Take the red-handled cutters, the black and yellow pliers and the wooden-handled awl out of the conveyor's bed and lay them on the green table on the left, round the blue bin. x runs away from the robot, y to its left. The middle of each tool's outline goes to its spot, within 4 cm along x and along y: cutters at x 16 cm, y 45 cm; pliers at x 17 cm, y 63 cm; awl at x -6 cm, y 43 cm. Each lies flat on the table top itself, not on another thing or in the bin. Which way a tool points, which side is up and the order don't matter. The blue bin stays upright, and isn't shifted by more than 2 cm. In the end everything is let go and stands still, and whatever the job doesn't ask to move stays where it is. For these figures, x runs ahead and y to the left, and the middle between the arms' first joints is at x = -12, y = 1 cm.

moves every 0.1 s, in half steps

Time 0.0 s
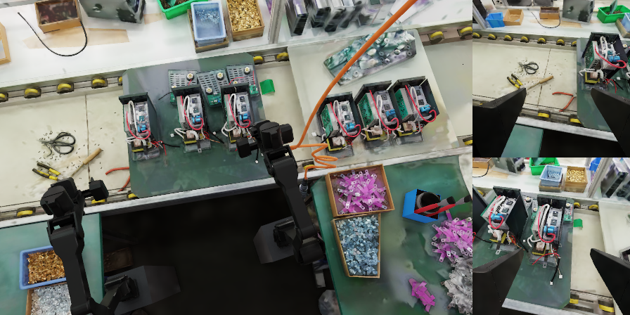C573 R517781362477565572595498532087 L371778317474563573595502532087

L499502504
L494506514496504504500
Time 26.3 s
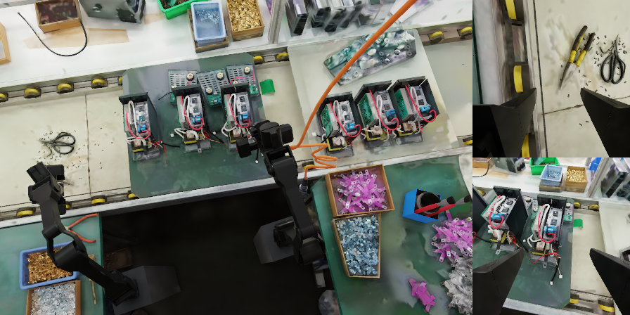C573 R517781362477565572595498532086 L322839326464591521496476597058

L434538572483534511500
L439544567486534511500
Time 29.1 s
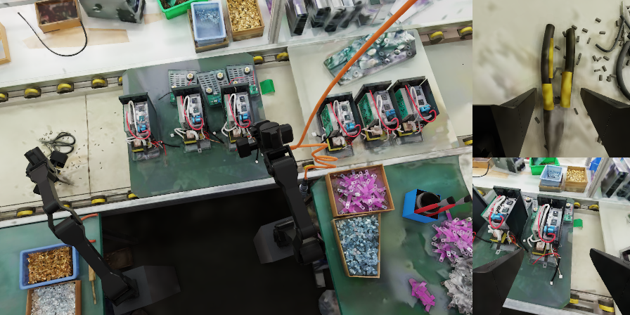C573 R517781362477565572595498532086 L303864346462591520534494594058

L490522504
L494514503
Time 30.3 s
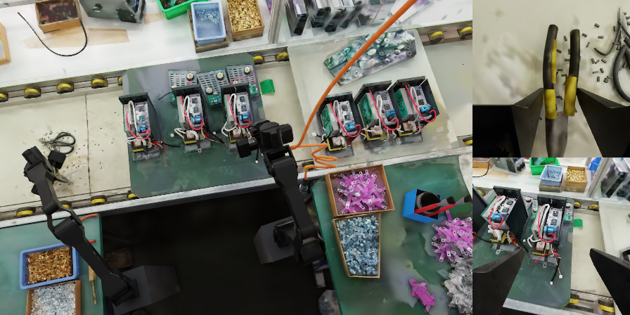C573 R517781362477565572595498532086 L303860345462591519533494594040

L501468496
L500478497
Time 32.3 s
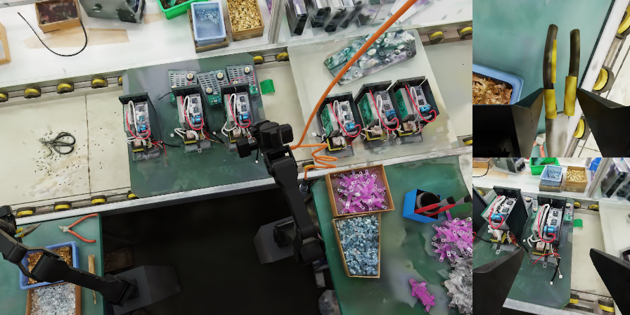C573 R517781362477565572595498532086 L297831278485598491454501589040

hold
hold
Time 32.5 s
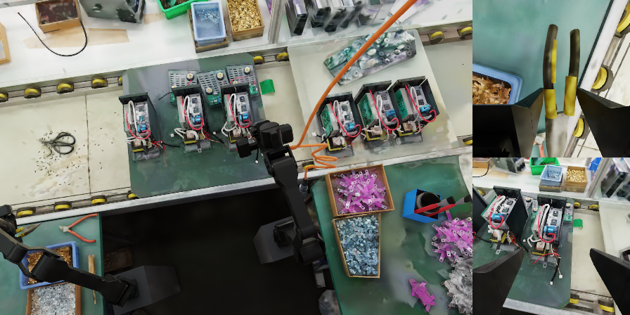C573 R517781362477565572595498532086 L297831279485599492454501589040

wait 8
L500512500
L499524499
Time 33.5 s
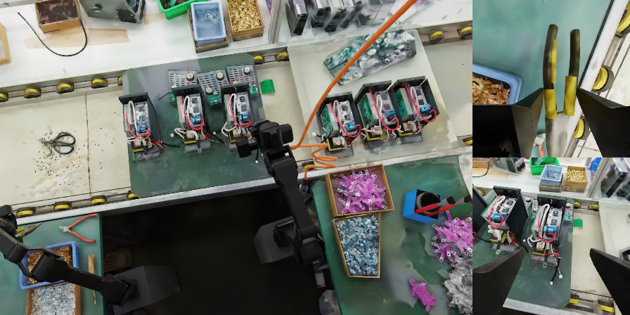C573 R517781362477565572595498532086 L297832279485599492454500589040

L500532500
L500532500
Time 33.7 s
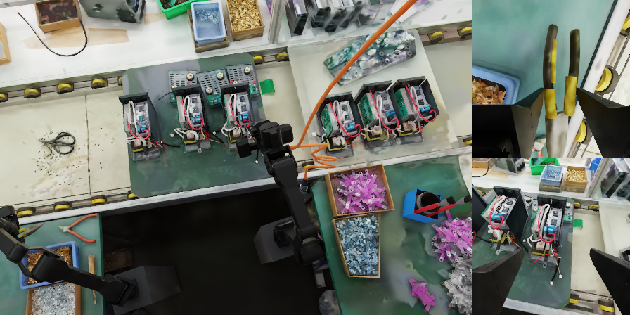C573 R517781362477565572595498532086 L297835279485599492454500589040

L500530500
L500522500
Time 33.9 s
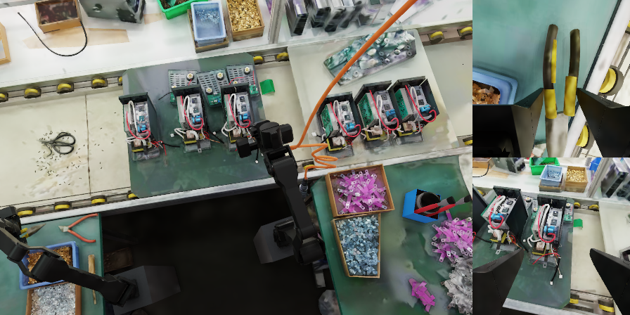C573 R517781362477565572595498532086 L297838279485599492454500589040

L500522500
L499526501
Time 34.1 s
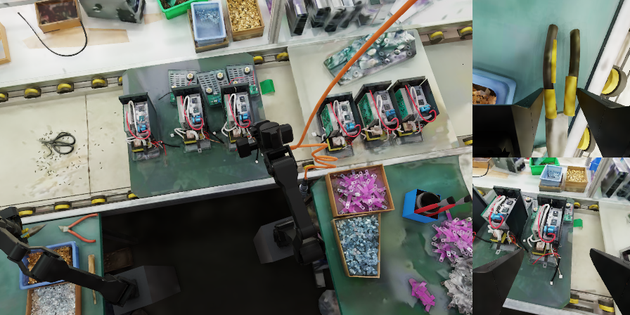C573 R517781362477565572595498532086 L297840279485599492454500589040

L500530503
L500532500
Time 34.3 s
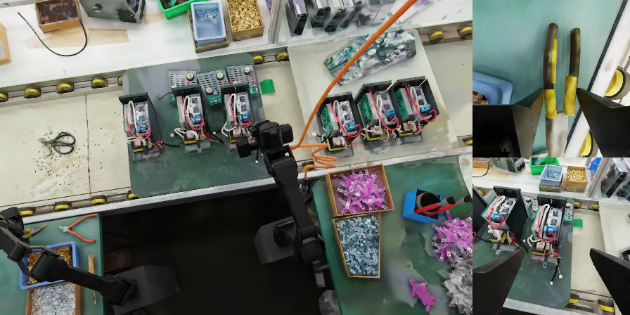C573 R517781362477565572595498532086 L296843279484598492454500589040

L501532501
L501526501
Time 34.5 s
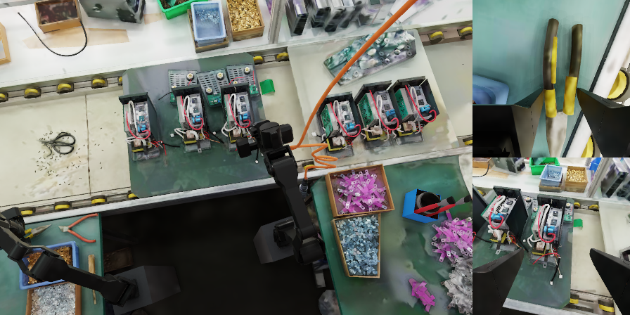C573 R517781362477565572595498532086 L296845279484598492454500589040

L503520500
L501512499
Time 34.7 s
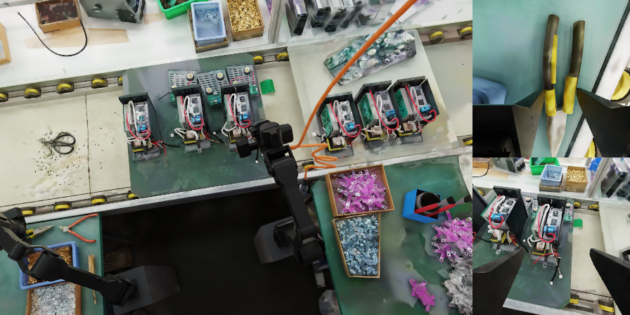C573 R517781362477565572595498532086 L296846279484598492454500589040

L503510500499500499514
L501508499499500499513
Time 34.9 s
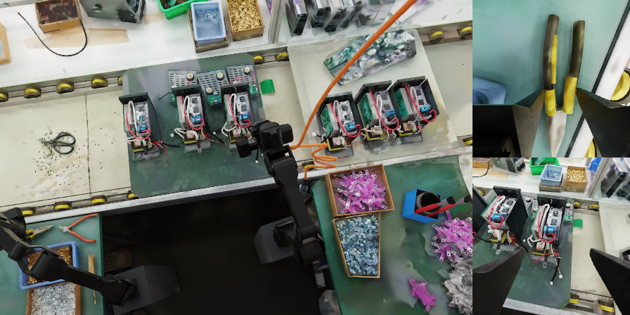C573 R517781362477565572595498532086 L296847279484598492454500589046

L504506499500500497513
L504506499
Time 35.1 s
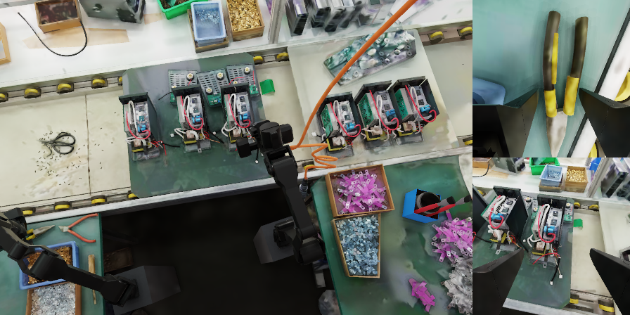C573 R517781362477565572595498532086 L296848279485598492454500589052

L504490501
L507478502
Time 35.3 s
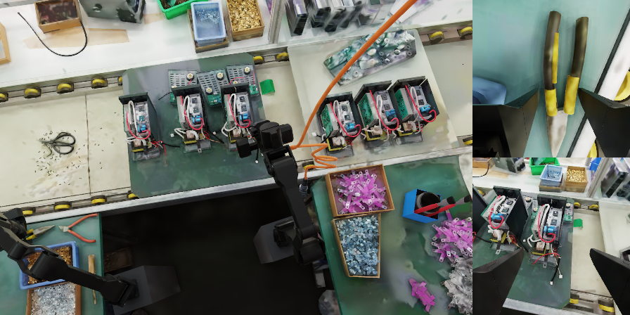C573 R517781362477565572595498532086 L297846279485599492454501589052

L506476500
L503474500
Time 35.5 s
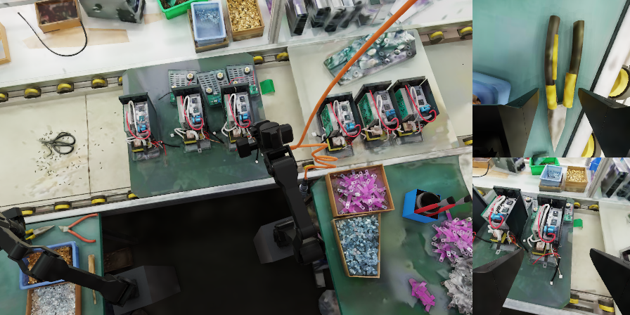C573 R517781362477565572595498532086 L297844279485599492454501589052

L501474501
L501472501
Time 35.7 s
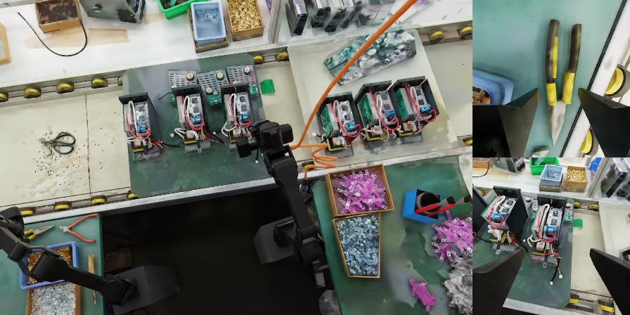C573 R517781362477565572595498532086 L297841279485599492454501589052

L500472500500500500506
L500470500500500500506
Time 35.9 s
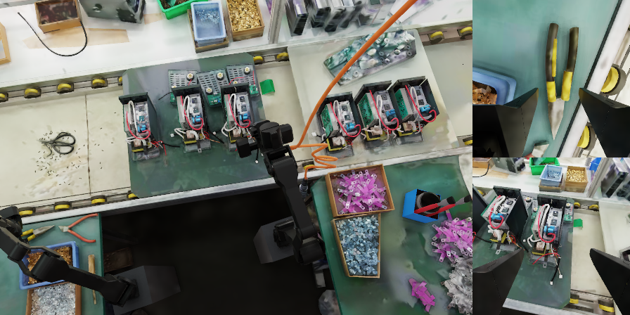C573 R517781362477565572595498532086 L297838279485599492454501589056

L501470501
L500470500
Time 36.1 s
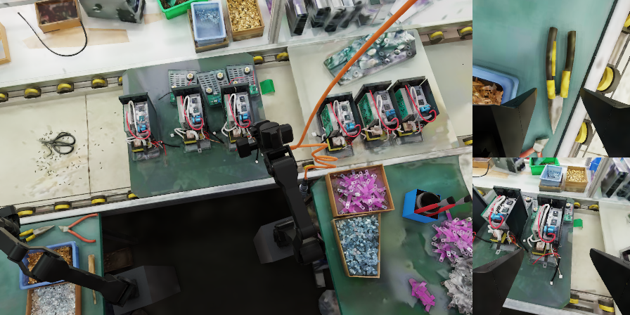C573 R517781362477565572595498532086 L297835279485599492455501589058

L500470500
L500470500
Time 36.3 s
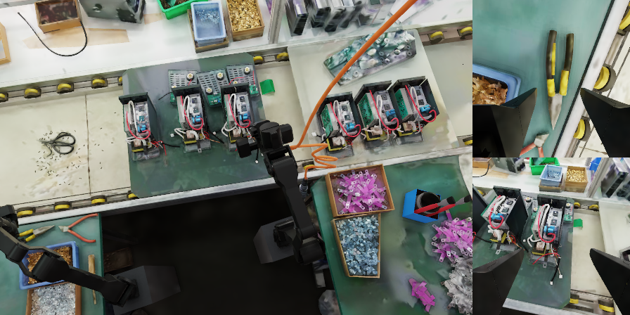C573 R517781362477565572595498532086 L297832279485599492455501589058

L500472500
L500484500
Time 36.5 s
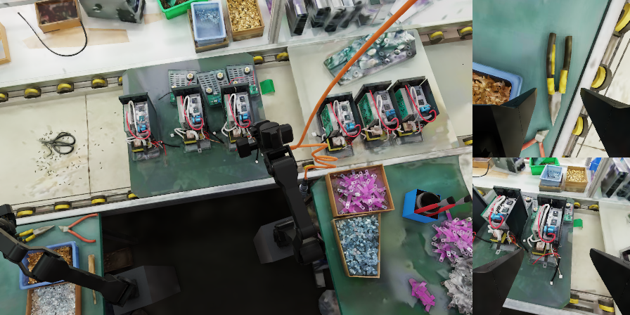C573 R517781362477565572595498532086 L297830279485599492455501589058

L501494499
hold
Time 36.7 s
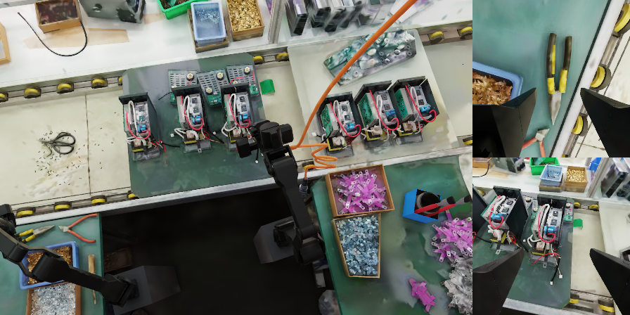C573 R517781362477565572595498532086 L297829279485599492455501589058

hold
hold
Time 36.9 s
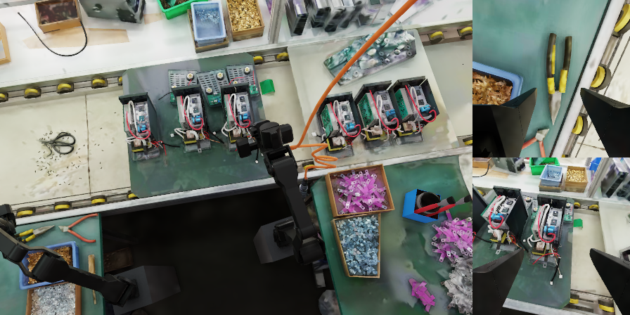C573 R517781362477565572595498532086 L297829279485599492455501589058

hold
hold
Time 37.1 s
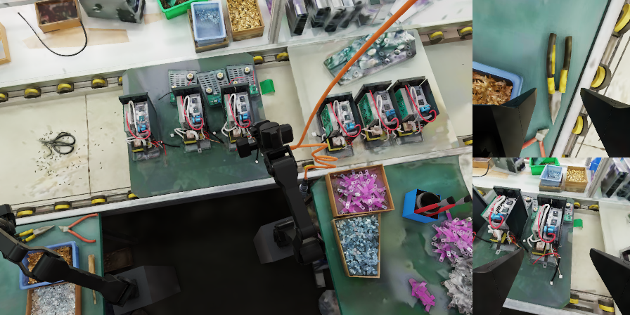C573 R517781362477565572595498532086 L297829279485599492455501589058

hold
hold
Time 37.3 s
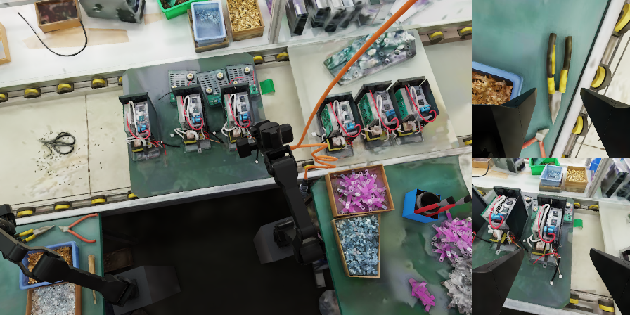C573 R517781362477565572595498532086 L297829279485599492454501589058

hold
hold
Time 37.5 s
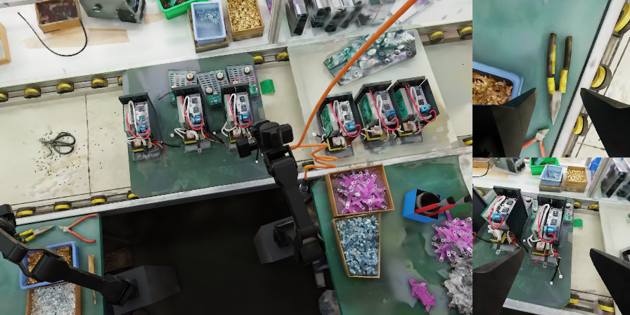C573 R517781362477565572595498532086 L297829279485599492454501589058

hold
hold
